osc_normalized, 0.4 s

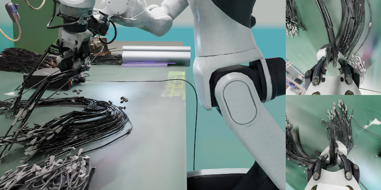R 509 141 177, 66 37 -65, 42 -90 -9, 6. L 411 439 164, 17 -30 -94, -88 39 -28, 6. Camera 194 1339 292, 4 -98 -21, -100 -4 0

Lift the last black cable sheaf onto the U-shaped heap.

[-0.172, -0.067, -0.280, -0.046, 0.050, -0.103, 1.00, -0.157, -0.019, -0.247, 0.035, 0.104, -0.087, 1.00]
